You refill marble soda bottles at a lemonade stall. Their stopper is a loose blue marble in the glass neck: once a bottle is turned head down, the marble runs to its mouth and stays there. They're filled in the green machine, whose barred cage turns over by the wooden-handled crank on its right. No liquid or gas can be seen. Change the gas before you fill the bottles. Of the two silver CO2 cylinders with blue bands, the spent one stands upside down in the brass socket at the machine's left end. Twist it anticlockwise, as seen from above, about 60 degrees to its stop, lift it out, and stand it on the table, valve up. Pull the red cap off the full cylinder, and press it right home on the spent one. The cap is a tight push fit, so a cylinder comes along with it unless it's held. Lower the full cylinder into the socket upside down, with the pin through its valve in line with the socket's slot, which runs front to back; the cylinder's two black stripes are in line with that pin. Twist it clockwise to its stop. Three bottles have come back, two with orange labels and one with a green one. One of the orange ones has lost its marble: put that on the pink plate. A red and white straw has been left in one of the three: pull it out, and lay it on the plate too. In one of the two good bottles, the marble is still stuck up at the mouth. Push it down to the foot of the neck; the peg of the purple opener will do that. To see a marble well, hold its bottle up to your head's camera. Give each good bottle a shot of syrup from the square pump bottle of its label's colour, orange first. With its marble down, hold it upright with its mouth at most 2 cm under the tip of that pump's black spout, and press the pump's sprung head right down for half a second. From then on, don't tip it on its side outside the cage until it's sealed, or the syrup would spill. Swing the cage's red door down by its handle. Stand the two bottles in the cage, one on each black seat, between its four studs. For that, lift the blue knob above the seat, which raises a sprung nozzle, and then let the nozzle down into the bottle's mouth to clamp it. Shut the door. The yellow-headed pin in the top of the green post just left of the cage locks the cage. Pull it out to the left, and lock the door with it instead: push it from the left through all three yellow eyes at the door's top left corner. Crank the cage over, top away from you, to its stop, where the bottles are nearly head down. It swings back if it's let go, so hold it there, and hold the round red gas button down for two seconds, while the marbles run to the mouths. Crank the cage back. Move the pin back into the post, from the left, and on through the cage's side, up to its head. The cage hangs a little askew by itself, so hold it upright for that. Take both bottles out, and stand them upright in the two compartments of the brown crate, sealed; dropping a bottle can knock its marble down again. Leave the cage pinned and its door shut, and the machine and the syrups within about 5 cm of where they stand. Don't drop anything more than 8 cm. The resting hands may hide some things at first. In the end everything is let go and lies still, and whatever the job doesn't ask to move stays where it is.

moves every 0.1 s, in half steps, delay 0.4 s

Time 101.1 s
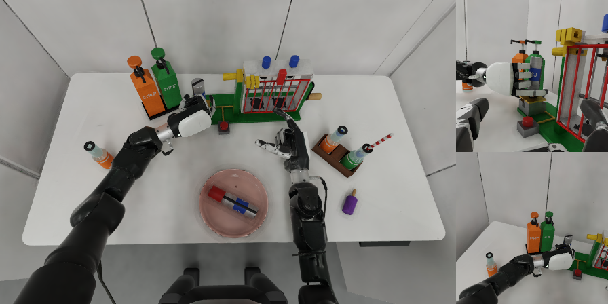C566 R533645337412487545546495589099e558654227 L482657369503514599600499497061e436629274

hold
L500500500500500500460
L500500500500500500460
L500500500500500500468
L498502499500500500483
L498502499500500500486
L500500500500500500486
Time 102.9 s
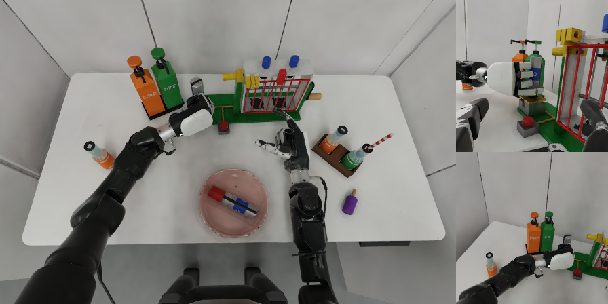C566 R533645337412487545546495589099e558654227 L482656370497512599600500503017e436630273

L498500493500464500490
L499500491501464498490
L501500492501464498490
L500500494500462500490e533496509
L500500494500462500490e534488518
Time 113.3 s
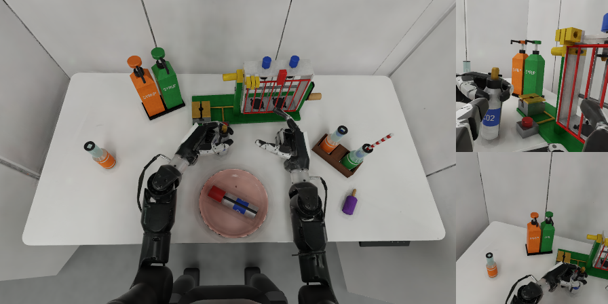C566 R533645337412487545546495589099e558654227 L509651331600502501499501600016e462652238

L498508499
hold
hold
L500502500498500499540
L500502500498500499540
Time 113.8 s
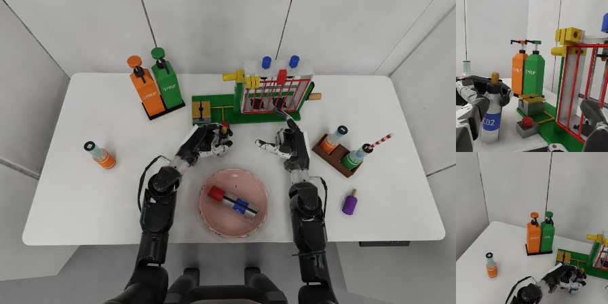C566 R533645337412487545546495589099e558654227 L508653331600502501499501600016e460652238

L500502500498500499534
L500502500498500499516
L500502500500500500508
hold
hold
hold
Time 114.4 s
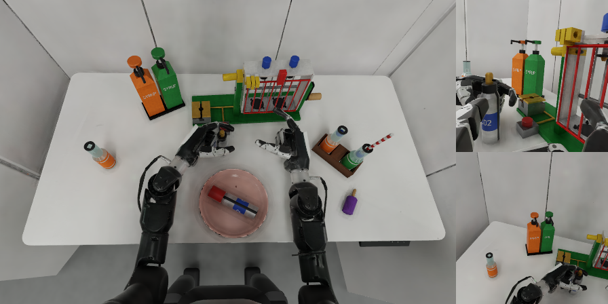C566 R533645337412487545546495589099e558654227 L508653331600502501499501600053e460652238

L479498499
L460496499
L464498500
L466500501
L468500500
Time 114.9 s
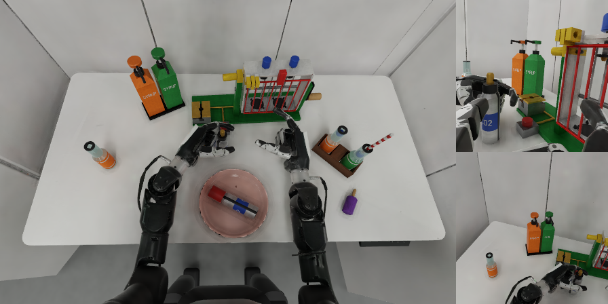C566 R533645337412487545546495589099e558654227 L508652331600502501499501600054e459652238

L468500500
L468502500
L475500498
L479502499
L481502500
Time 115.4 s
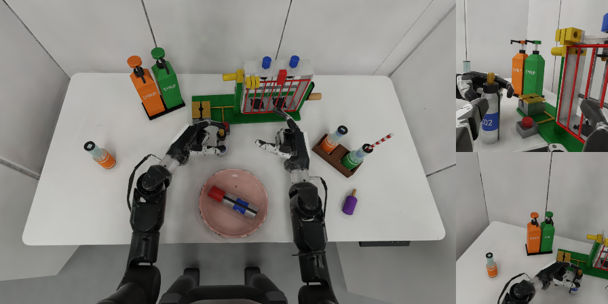C566 R533645337412487545546495589099e558654227 L501651331600502501499500600054e455652238

L479502499
L479502499
L485502499
L492502497
L497502497
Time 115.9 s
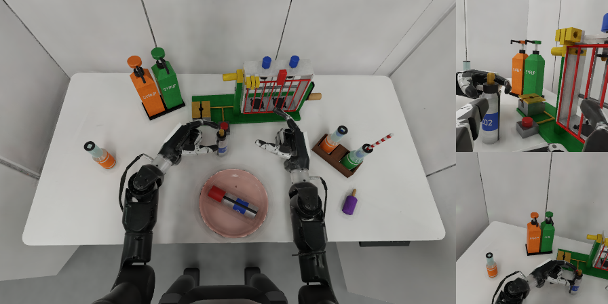C566 R533645337412487545546495589099e558654227 L496651331600502501499500600054e452652238

hold
L498504499
L498504499
hold
hold
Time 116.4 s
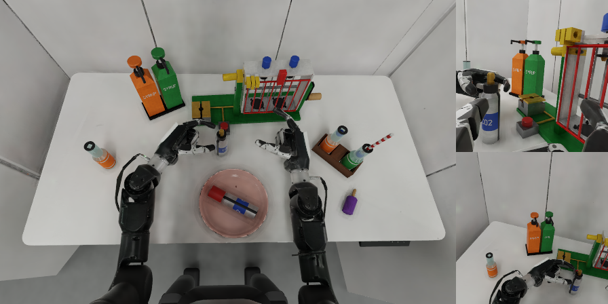C566 R533645337412487545546495589099e558654227 L494650331600502501499500600054e450653237

L475490485507500511496
L451478470514500522500
L448478472514498522500
L459488465514504526500
L471494456514508532500
L485502452513512536500
L495506452511514536500
L507512449509516535500e481500483
L511514449509516537500e488500485
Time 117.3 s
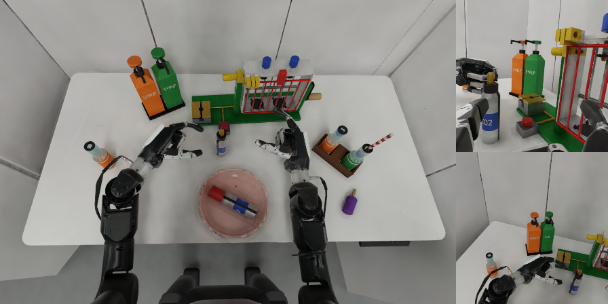C566 R533645337412487545546495589099e558654227 L485647325598518501501490600054e443653233

L519512451507516534500
L523510453507518534500
L524512453505518534500
L524512453505518534500e511502499
L524514455505518535500e523504501
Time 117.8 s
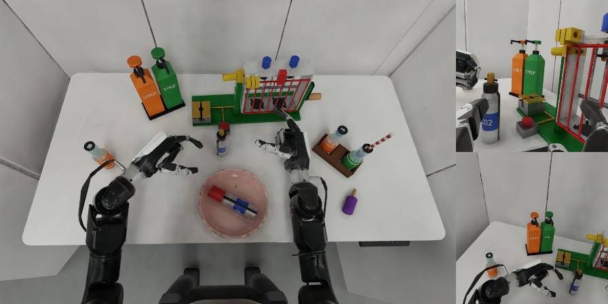C566 R533645337412487545546495589099e558654227 L486650312586551491519485597054e435653229

L531510460506516532500
L533510465506514532500
L529512472502512530500
L523506482502508520500e532504511
L520504490502506511500e539506503
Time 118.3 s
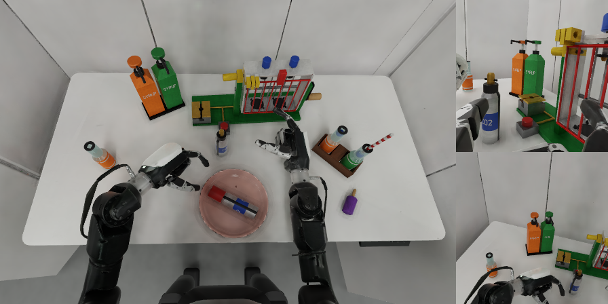C566 R533645337412487545546495589099e558654227 L489655301563576483536491593054e435653229

L522506493502504507500
L517508493500504506500
L515510493499504508500
L513510494501502509500e529504495
L515510494500502506500e534504493
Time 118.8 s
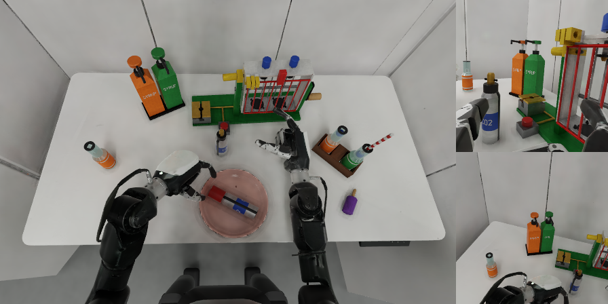C566 R533645337412487545546495589099e558654227 L492659297548586481542497591054e439654230

L517508493499504504500
L510506497
L504502499
hold
hold
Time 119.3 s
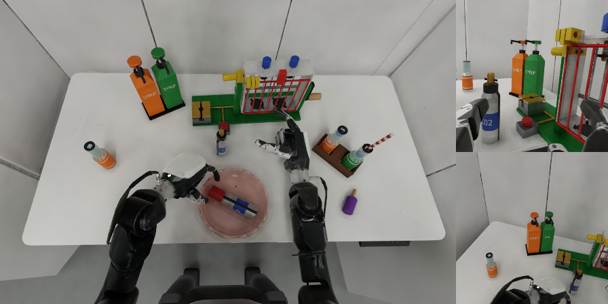C566 R533645337412487545546495589099e558654227 L495661296541589480544500590054e443654229

hold
hold
hold
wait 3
L505512498
L510524495
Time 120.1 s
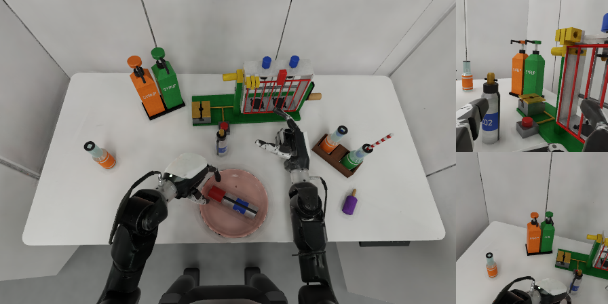C566 R533645337412487545546495589099e558654227 L495661295541589479544500590054e444654229

L513528492
L510524491e519504475
L506516494e520504479
L508512496
L504512499
L505514498
L506514496
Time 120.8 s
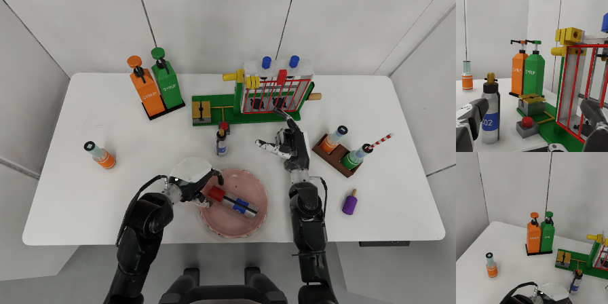C566 R533645337412487545546495589099e558654227 L498666294540589479546501589054e446655226

L504512495
L503508497
hold
hold
hold
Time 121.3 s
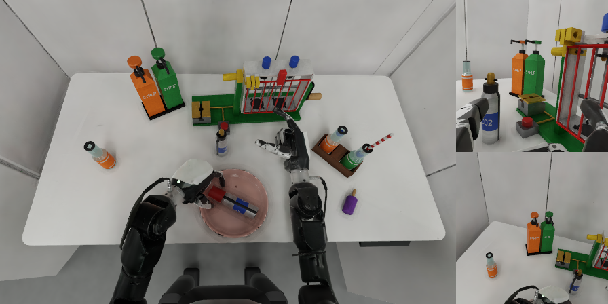C566 R533645337412487545546495589099e558654227 L499669294540589479545501589054e448655224

hold
L500500500500498500460
L500500500500498500460
L503498499500500500471
L500500500500500500471
L500500500500500500471
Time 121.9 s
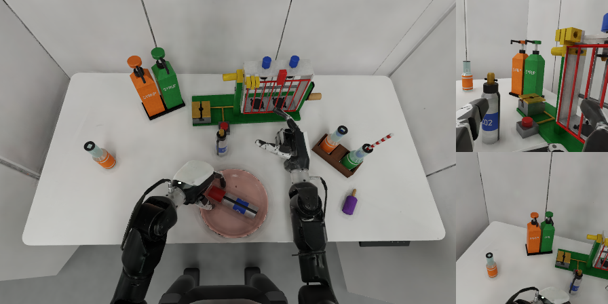C566 R533645337412487545546495589099e558654227 L499670294540589479545501590044e448655223

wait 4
L502490505504504506490
L503482510508508513490
L506476513509512518490
L507472515511512517490
L507466522514516520490
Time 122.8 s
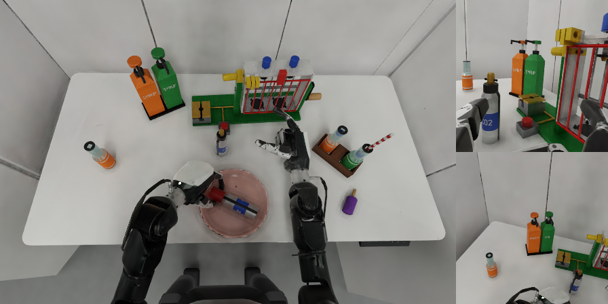C566 R533645337412487545546495589099e558654227 L499670293540589479544501590034e448655223

L509462524518520523490
L512458527521522524490
L514456528521524524490
L512460527521524524490
L504462531525524526490e441446604
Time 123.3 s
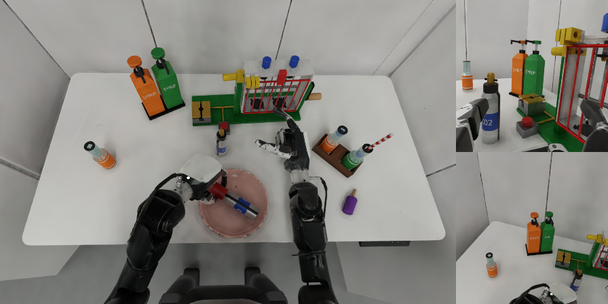C566 R533645337412487545546495589099e558654227 L500665296524595482553502585034e448654232

L505464527526526524490
L509464522526526524490
L512466519524524521490
L512466519525524519490
L512470515526526517490
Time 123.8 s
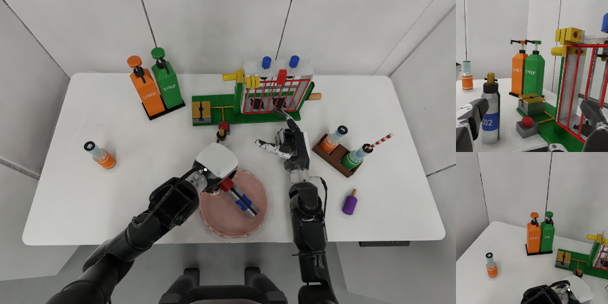C566 R533645337412487545546495589099e558654227 L504658300503600495568502573034e439646252

L511470512526526517490e503484522
L509472510526524515490e500486517
L511474504525524513490
L510476501526526511490
L508476501528526512490
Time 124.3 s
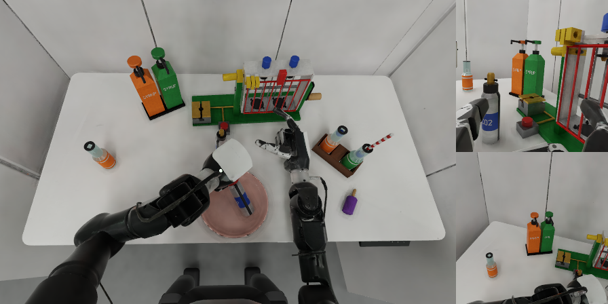C566 R533645337412487545546495589099e558654227 L507653303487598515582502557034e436638264

L502480501528524512490
L503482499526526509490
L499484496527526507490e463474517
L496484494527524507490e459474514
L492486493527524507490
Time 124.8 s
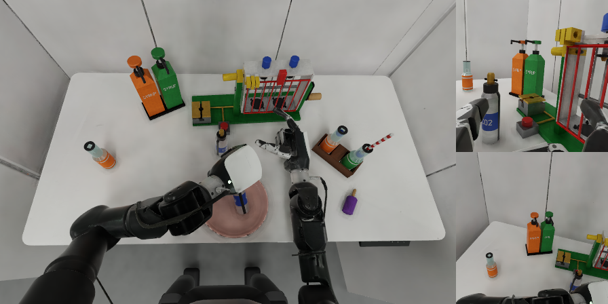C566 R533645337412487545546495589099e558654227 L509648303483591538593502538034e434635267

L491488490527526507490
L487492489526526505490
L484494490527524503490
L479498488527524503490
L478500484525524502490e436468491
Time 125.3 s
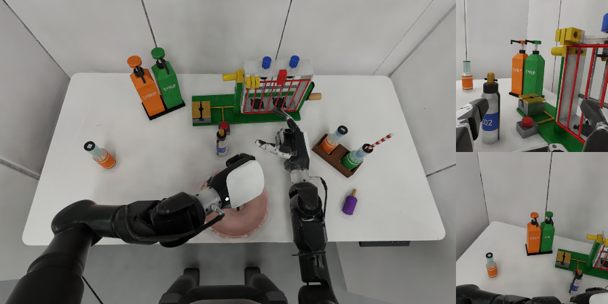C566 R533645337412487545546495589099e558654227 L510645301489579561599501516034e426630269

L474502485523524501490e432462489
L470500488525526500490
L467498493525524500490
L461498495522522497490
L451462508516514497490
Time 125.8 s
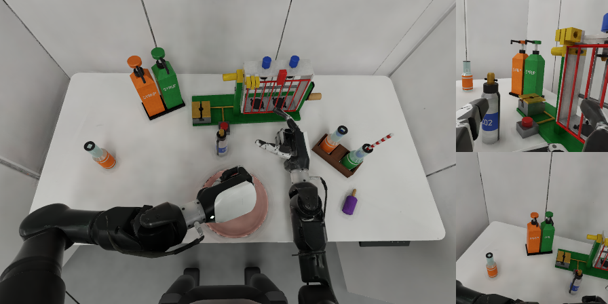C566 R533645337412487545546495589099e558654227 L508643298505562578600500493034e414626266

L439428524509504499490
L432428538509498499490
L428450543511496499490
L421480540506494502490
L442488529504494501490
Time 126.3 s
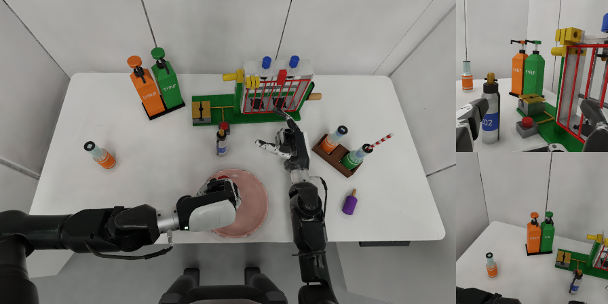C566 R533645337412487545546495589099e558654227 L501641295522550584597501474034e399618261

L441496530504492501490
L442502529501494498490
L439504530501494498490
L444504527502492501490
L461500521502494501490
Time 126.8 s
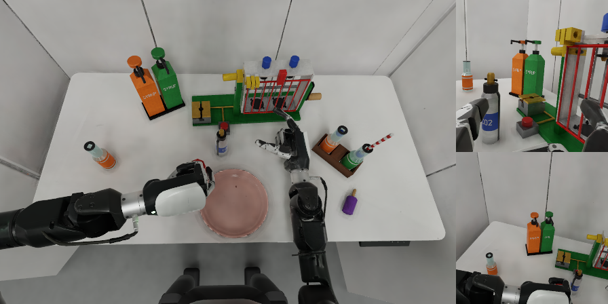C566 R533645337412487545546495589099e558654227 L486634302521546586597502476034e387604257

L475504512
L481506512
L481508512
L484506509503496499490
L487504508
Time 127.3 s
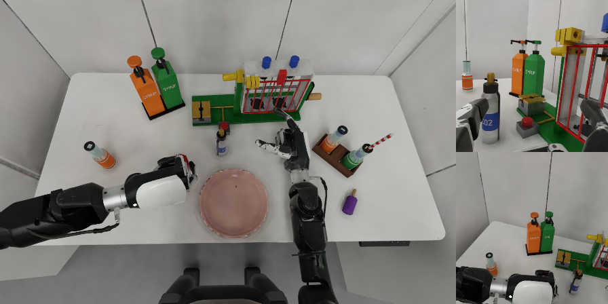C566 R533645337412487545546495589099e558654227 L476636306519547586598502478034e382601252

L489504507
L489504509
L487504508
L492500506e498508489
L494496504e499508491
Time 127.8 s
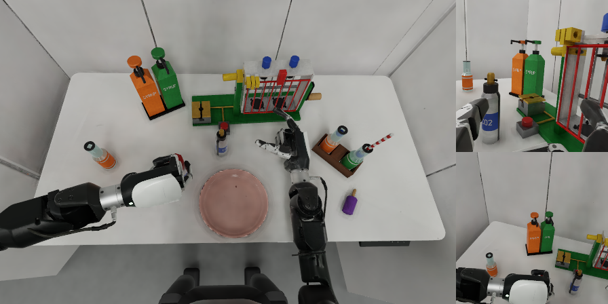C566 R533645337412487545546495589099e558654227 L472639308518547586598501480034e381601250

L499492504
L501492504
L501490504
L499490504
L499492502
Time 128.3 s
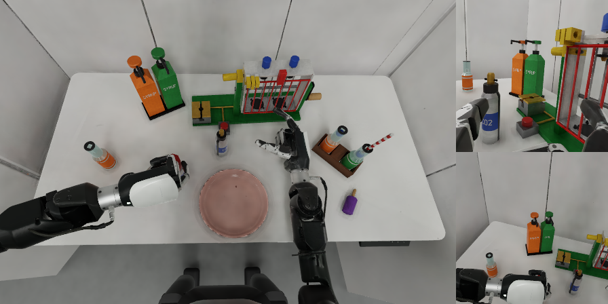C566 R533645337412487545546495589099e558654227 L470641308517547586598501480034e381602248

L502494501
L502496501
hold
hold
L500508500
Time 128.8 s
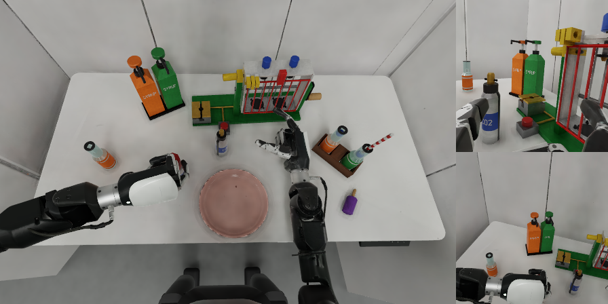C566 R533645337412487545546495589099e558654227 L470641309517547587598501480034e381602248

L500516500
L498520499
L501522498
L501522496
L501516498
L501516498
L503516499e505522491
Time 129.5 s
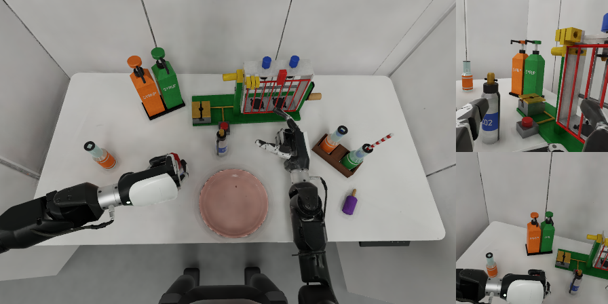C566 R533645337412487545546495589099e558654227 L470642309517545587598502480034e381603248

L501514498e505520491
L501510496
L499510496
L501508498
L501508498
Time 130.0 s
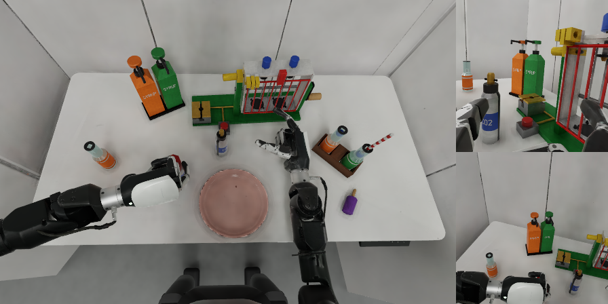C566 R533645337412487545546495589099e558654227 L470645309517545588598501480034e382605247

L501508498
L499506497
L499504497
L501504498
L499504497
L499504497
hold
L500502500500498500535
L500502500500500500535
L501500498500500500525
L499498502500500500507
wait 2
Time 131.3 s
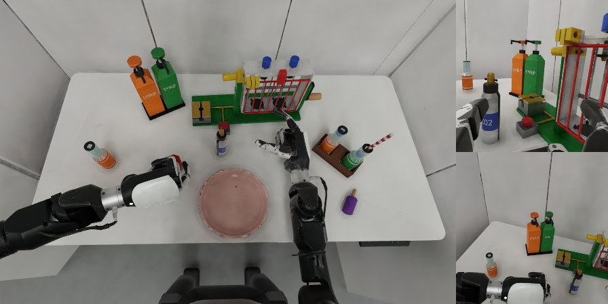C566 R533645337412487545546495589099e558654227 L470645309517545588598501480054e382607246

hold
L495492484
L492484468
L493486470
L492488474
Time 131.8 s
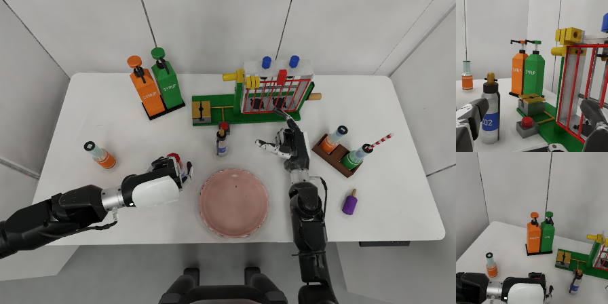C566 R533645337412487545546495589099e558654227 L470645309517545588598501480058e382607246

L491486476
L493486477
L492490480
L493492483
L494492485
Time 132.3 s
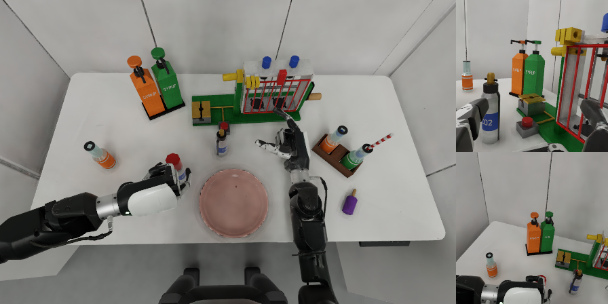C566 R533645337412487545546495589099e558654227 L470642303518545587598500479058e380605243

L494492485e494502481
L494492487e494502481
L494494487
L496496492
L497498497
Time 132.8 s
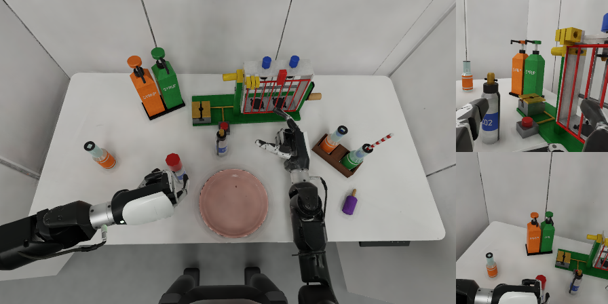C566 R533645337412487545546495589099e558654227 L469640299518545587598500479058e378603240

hold
hold
L497496501492492487500
L497492501483488475500
L497492501481486468500
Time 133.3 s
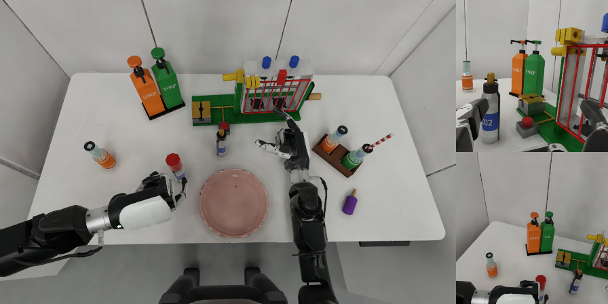C566 R533645337412487545546495589099e558654227 L469639297519546587598500479058e377603238

L496494501481486468500
L496496501479484468500e506536464
L496496501479486468500e510542459
L496496499478486465500
L494500500478486467500
L493498502479486468500
